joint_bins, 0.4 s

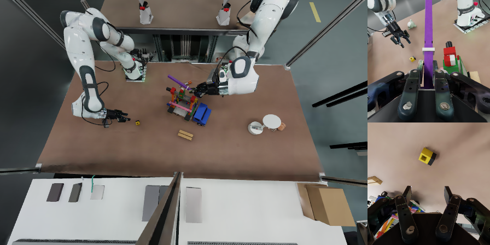R joints 12 22 -21 -116 46 111 11, 530 -454 129, -17 59 -79, -75 -60 -29, 62. L joints -41 1 15 -114 -71 114 127, 457 68 423, -19 -87 -46, -89 35 -29, 14. Camera 877 25 1053, -31 0 -95, -2 100 0

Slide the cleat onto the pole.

122 151 128 143 141 118 171 187 127 128 129 128 129 128 126 0
